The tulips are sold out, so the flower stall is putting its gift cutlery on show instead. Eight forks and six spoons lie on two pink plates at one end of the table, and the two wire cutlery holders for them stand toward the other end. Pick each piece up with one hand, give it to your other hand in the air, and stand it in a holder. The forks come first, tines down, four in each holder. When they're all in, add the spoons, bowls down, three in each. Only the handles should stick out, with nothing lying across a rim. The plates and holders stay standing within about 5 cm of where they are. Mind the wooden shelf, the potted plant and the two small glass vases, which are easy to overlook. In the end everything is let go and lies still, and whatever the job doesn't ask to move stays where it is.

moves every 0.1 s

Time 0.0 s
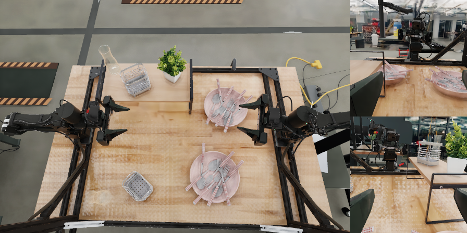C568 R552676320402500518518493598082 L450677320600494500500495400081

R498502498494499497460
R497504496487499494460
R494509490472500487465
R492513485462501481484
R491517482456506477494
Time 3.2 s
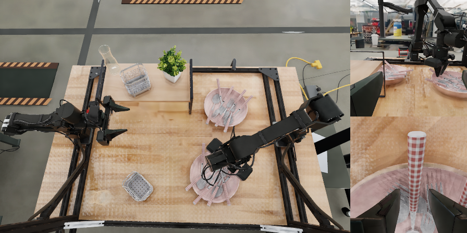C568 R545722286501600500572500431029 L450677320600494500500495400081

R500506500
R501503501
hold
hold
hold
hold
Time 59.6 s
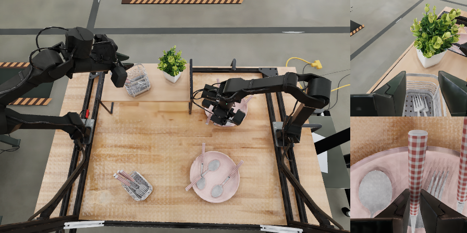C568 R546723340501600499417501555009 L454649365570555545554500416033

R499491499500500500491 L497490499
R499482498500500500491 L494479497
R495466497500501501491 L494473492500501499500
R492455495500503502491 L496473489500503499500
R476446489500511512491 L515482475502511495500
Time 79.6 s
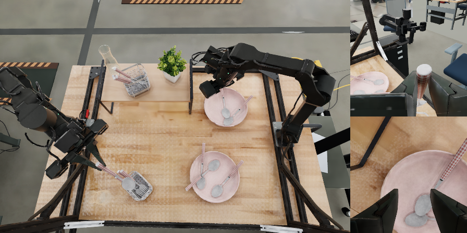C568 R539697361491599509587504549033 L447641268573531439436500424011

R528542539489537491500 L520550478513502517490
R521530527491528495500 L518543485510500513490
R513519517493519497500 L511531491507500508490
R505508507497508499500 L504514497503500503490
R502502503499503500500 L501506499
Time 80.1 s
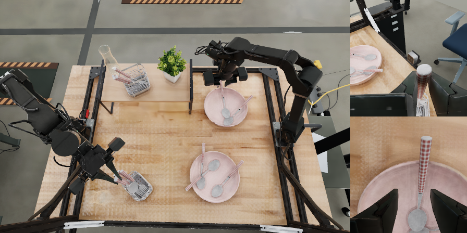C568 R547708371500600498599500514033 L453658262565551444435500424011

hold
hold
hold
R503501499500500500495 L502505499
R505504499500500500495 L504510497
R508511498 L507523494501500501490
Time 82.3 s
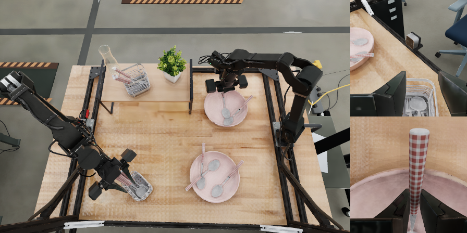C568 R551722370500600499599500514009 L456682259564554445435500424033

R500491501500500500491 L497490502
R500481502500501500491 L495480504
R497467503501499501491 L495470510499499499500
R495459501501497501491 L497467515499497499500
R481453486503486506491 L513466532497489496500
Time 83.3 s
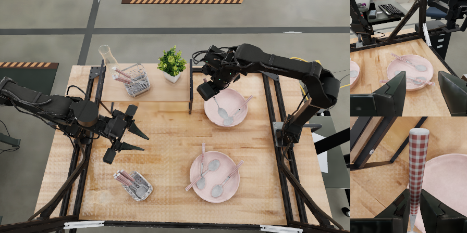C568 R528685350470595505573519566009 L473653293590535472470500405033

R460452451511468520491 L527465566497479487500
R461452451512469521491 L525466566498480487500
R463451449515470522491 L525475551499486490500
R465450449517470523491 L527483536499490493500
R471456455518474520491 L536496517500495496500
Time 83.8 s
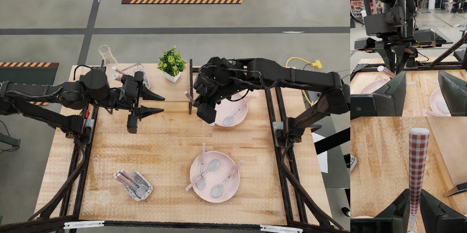C568 R509662325436577501520515597009 L488641318598518496496499400033

R476462462519478517491 L544503506
R486478477513487510491 L538506500
R494489490506494505491 L528505500
R499497498 L514503500
L504501500
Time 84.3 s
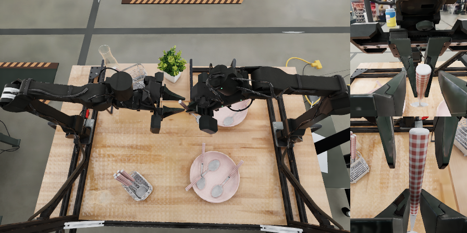C568 R504654317427568501503501600009 L502643319598517497497499400033

hold
hold
hold
L500500500500500500467
L502500500500500501467
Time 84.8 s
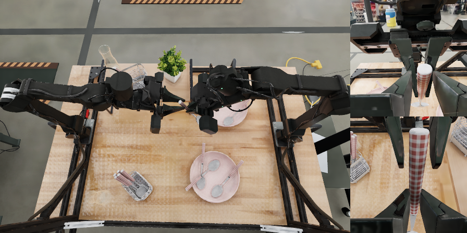C568 R504654317427568501502501600009 L502643318598517497497499400016

L501500500500500500479
L501500500500500500490
L501501500500500500490
L500500500500500500490
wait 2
R500499500500500500525
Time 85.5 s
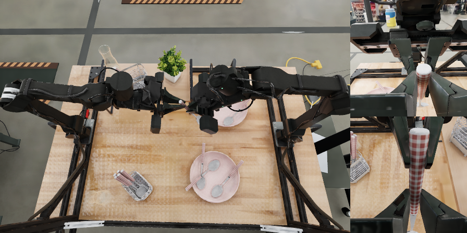C568 R504654317427568501503501600011 L502643318598517497497499400011

R500499501500500500525
R511489500500500501520 L498499500
R522481500 L495498500
R526485503498503498500 L479492492500502501490
R524494506495506496500 L464487484500504501490
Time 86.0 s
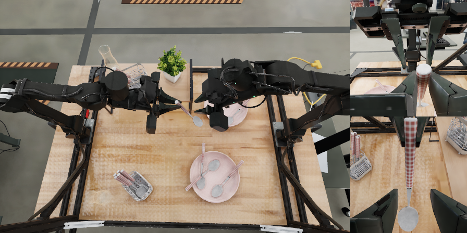C568 R511648318427569501505503600033 L497641317598518495495499400011

R530519516486517489500 L453488465501508501490
R537540525479527483500 L449491450501512502490
R543554530475536479500 L447494445501516502490
R545556531475540479500 L446495446500518501490
R547557530477544479500 L444498447500521500490
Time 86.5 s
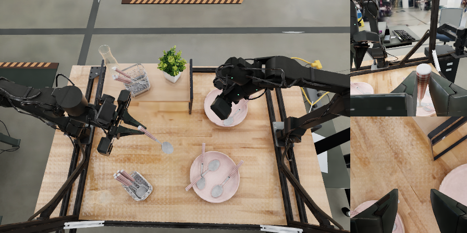C568 R531669330453588506560527575033 L470637292594520471470501405011

R549556529479546480500 L442498448500523500490
R551555528482549481500 L444501452500524501490
R552554527485551481500 L447503455500525501490
R551550525487553483500 L468513466502518505490
R549547523489555485500 L488521474505511509490
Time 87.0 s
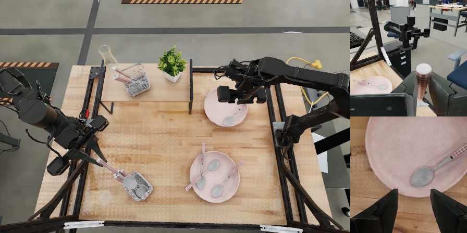C568 R556696343488599504599512492033 L447639271576524440438500422011

R544541519492555489500 L509536478510505514490
R539536516494554492500 L520549479513502517490
R526524511496540496500 L518542486510500513490
R517515507498527498500 L511531491507500508490
R507506502499511499500 L504513496503500503490
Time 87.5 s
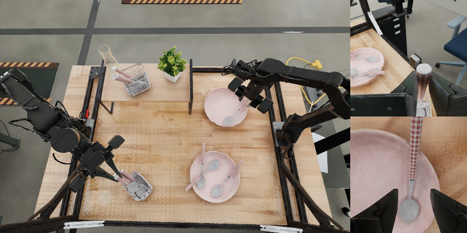C568 R570708349499600500573500432033 L453657264567548444436499423011

R503502501500504500500 L501504498
hold
hold
hold
hold
R499503500500500500494 L502505498
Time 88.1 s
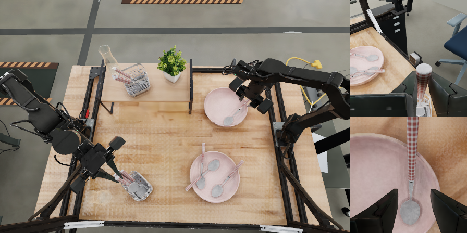C568 R571709349499600500570500429032 L454658263567550444436500423011

R499505500500500500494 L504510497
R499512500 L508524494501500502490
R499518500 L510533492502500503490
R499523500 L509539493503500503490
R500525500 L507537495502500502490
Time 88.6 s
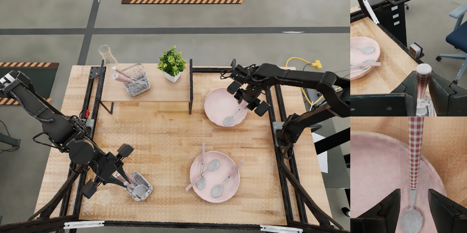C568 R570717349499600500570500429028 L457672260565553446436500423011

R500521499 L504531497
R500516499 L502524498501500502490
R500511500 L501517499
R501509500 L500514499
R501505500 L500508500
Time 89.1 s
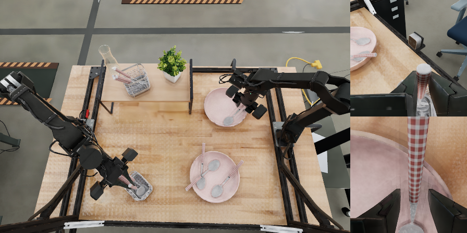C568 R570723349499600500570500429028 L458682260564555446436500423011

L500503500
hold
hold
R500499500500500499472 L500501500500500500524
R499499500500500499472 L500501500500500500524
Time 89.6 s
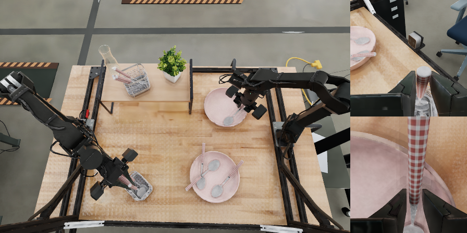C568 R570724349500600500570500429012 L457683260564555446436500423022

R499499500500500500484 L500500500500500500519
R500501500500500500492
R501492501500500500492 L498493501
R501483502500500500492 L497486503
R500470503500499501492 L494476506
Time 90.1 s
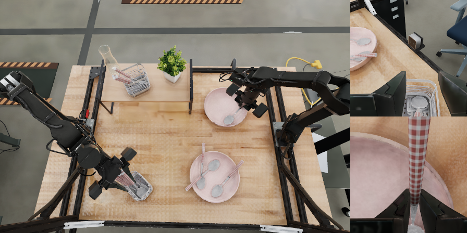C568 R570719350500600500570500429009 L457679261564555447436500423033

R499462502500498501492 L492470508
R482459496502483506492 L501470517499496498500
R466459490503469511492 L512471526497492496500
R452460482505456516492 L523471538496486493500
R447460477507451518492 L528470545495483492500
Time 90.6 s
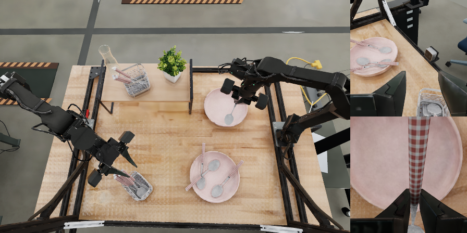C568 R557700345484599501593516467009 L462665273574549454447499415033

R445460474511449518492 L529470550495482491500
R445459474514451519492 L528469551495482490500
R446458472518453519492 L525469552496483489500
R447458471520453519492 L523469553497483489500
R448456469523455520492 L521470554498483489500
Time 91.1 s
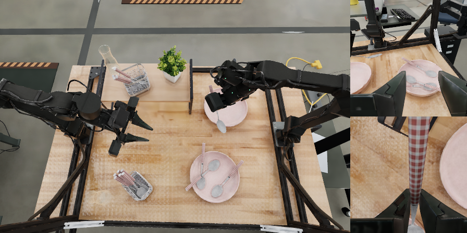C568 R529679332452588500574541554009 L476650299592532477476499403033

R450455469524457520492 L520470555498483488500
R454458470529459518492 L519474549499486489500
R457461473533461517492 L519477542499488490500
R466469478531468513492 L523487525500493494500
R474475482527475510492 L528496512500497497500
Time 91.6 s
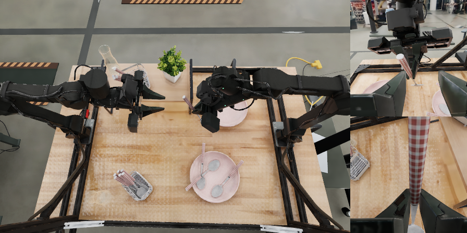C568 R508661319430571499512512598009 L488641319598518496496499400033

R486486490517487506492 L533503503
R493493495508494503492 L536504501
R498498499 L529503500
L520502500
L509500500
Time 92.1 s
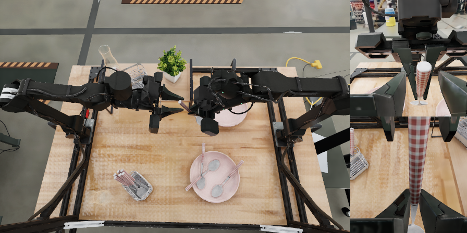C568 R505658317427569501503502600009 L501643318598517496496499400033

L503499500
hold
hold
L501498501500500500467
L501497501500500500467
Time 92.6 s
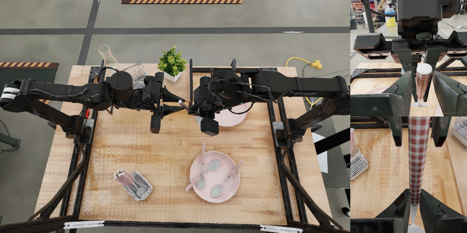C568 R505658317427569501503502600009 L502643319598517496496499400016

L501497501500500500479
L500499500500500500490
L500499500500500500490
L500499500500500500490
R500500500500500500526
R501500500500499500526
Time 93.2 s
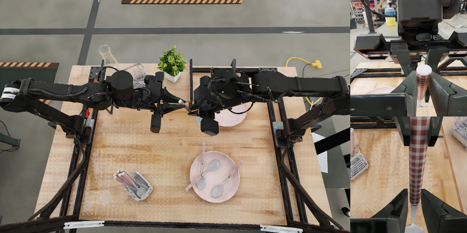C568 R505658317427569501503502600021 L502643319598518496496499400011

R509492500500500500520 L498499500
R517485500 L495498500
R519483499500500499500 L479493492500501500490
R518486498 L464488484500503501490
R511501489501495494500 L453488465501508501490
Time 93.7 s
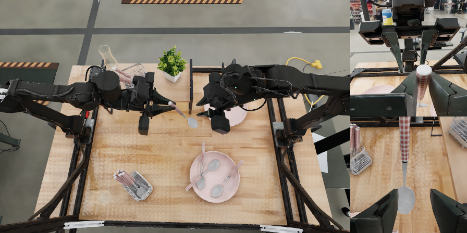C568 R512652316428570500502502600033 L492639314598518493493500400011

R506516481501492489500 L449492451501512502490
R502534469502488482500 L447496444501516502490
R501545462503485478500 L446497446501518502490
R500550458504483477500 L444498447501521501490
R500550458504483478500 L442498448500523500490
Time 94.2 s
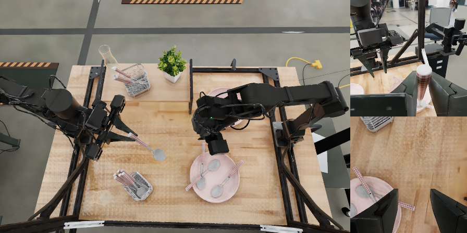C568 R513671299456589490479500598033 L464636287591520464463501407011

R501550457505483479500 L444502453499524501490
R502550457505483480500 L447504456500524501490
R503550458506483482500 L469513465503518505490
R503550458506482484500 L488521473506511509490
R503547461508482486500 L509537479510504514490
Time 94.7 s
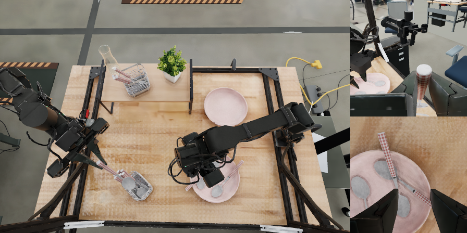C568 R514697277490599491450503587033 L447641269574529439437500423011

R503544464509482488500 L519550479512502517490
R502531475508486492500 L518543486510500513490
R501520485506491495500 L512532490507500509490
R500508495503496498500 L504512496503500503490
R500502498 L502505499
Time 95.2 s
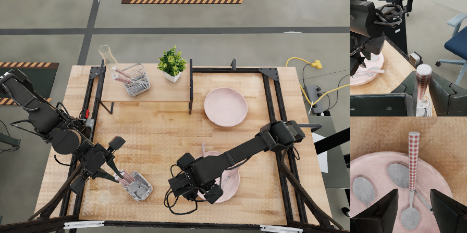C568 R515708268502600500436501577033 L453658263567550444436500423011

hold
hold
hold
hold
R500504501500501500495 L502506499
R500506501500501500495 L503511497500500501490
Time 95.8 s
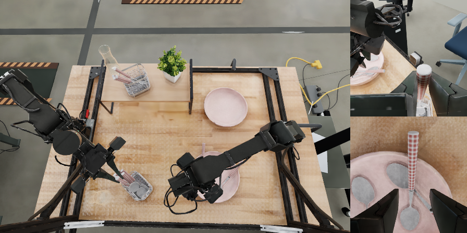C568 R515709268502600500436501577030 L454660263567550445436500423011

R500513500 L507522494501500502490
R500518500 L510531492502501503490
R500523500500501500500 L509537493502500503490
R500524500 L506537495502500503490
R500520500 L504531496
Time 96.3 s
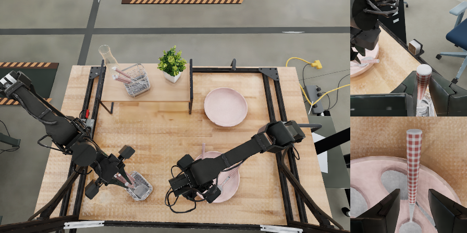C568 R515719268502600500436501577029 L457676260564555446436500423011

R500516500 L502523498
R500511499 L501516499
R501509500 L500513500501500501490
R500504500 L500508501
L500503501
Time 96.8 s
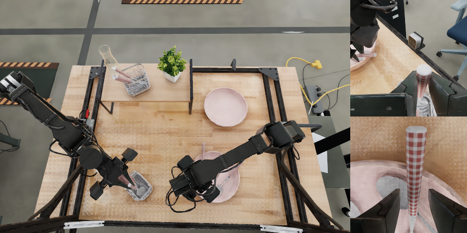C568 R515723268502600500437501577029 L457682260564555446436500423011

hold
hold
hold
R500499499499500500471 L500501500500500500524
R501499499499500500471 L500501500500500500524
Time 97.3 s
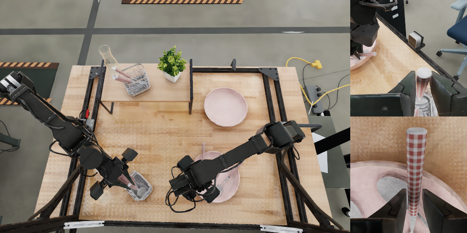C568 R515723268502600500437501577013 L457682260564556447436500423022

R501500499500500500484 L500501500500500500519
R500500500500500500491
R499492500500500500491 L499493501
R498484500500500500491 L497489502
R495469500 L494479505
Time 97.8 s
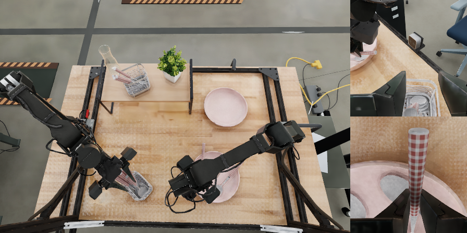C568 R515719268502600499437501577009 L457679261564556447436500423033

R495459500500501501491 L492472507
R491450515498507507491 L498471513499498499500
R489447530496513511491 L505475518498495498500
R485446543494517515491 L517475529497489495500
R486448547494518517491 L525474538496485493500
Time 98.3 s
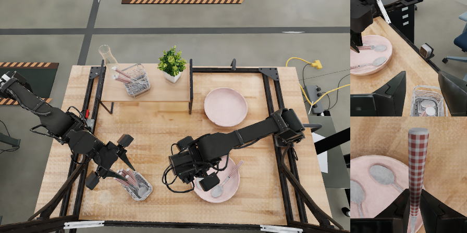C568 R510694280485599495452497587009 L460666270571551452444499417033

R487449549494519520491 L528472545495483491500
R488448549494519522491 L527473546495484491500
R490448550494519523491 L525473546496484491500
R491447550495519524491 L523472547497484490500
R493449548493519526491 L521473548497484490500
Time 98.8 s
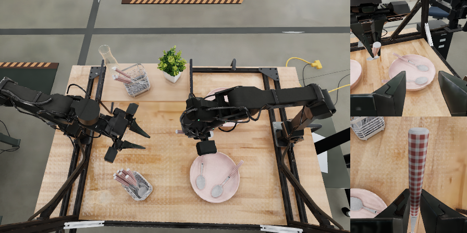C568 R504668305447585497485494599009 L474653294589536472471499404033

R495452546491518527491 L520473550497485489500
R497465533493512521491 L518472549498485489500
R499477521495507514491 L517473549499485489500
R500490508497503506491 L518479539499489491500
R500497502 L520485530500492494500
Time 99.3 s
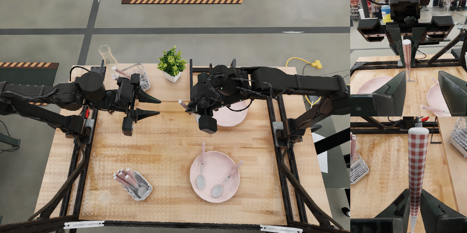C568 R503654317426567501502501600009 L484641316598519494494499400033

L525494515500496497500
L529499506
L532504501
L532504500
L525504499
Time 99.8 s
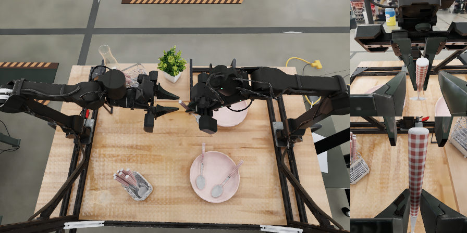C568 R503654317426567501502501600009 L497642319598518496496499400033

L518502500
L509501500
L503500500
hold
hold
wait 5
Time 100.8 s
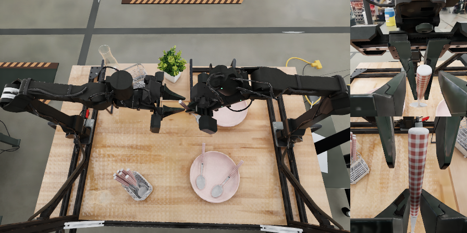C568 R503654317426567501502501600009 L502643319598518496496499400033

L501500500500500500467
L502500500500499500467
L501500500500500500479
L500500499500500500490
L500499500500500499490
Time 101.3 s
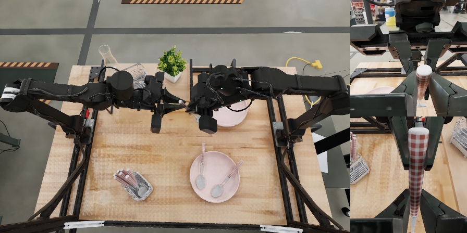C568 R503654317426567501502501600009 L502643318598518496496500400011

L500499500500500499490
hold
hold
hold
R501499501500500500525
R501499500500500500525
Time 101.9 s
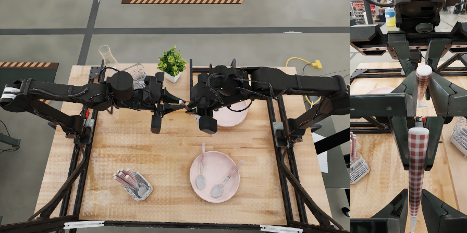C568 R503654317426567501502501600021 L502643318598517496496500400011

R508492500500500500520 L498499500
R515486500 L496499500
R519484500 L482488505499499501490
R519486499499501500500 L469479510
R515499495494504495500 L459465521498495501490
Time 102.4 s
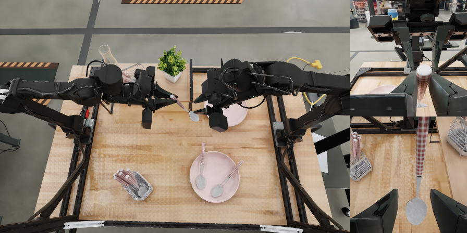C568 R510648317426568501503503600033 L494637322598518498498499400011

R511511490490507492500 L455458529496492502490
R508532483482515485500 L452455533496490501490
R507545478478520480500 L450456533496489500490
R507555475476526476500 L448458532497487500490
R508556475478528475500 L446461531497485500490
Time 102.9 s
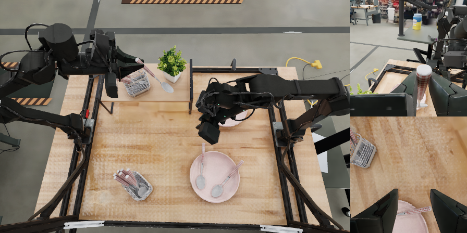C568 R514667307449586495539528588033 L470615339597520516518492402011

R509556474481531475500 L443464531500482500490
R509556474484533476500 L441467532502479500490
R510555475489534477500 L447477529504479503490
R511555475491535477500 L454485526505480505490
R510548478495536480500 L476502520501487509490
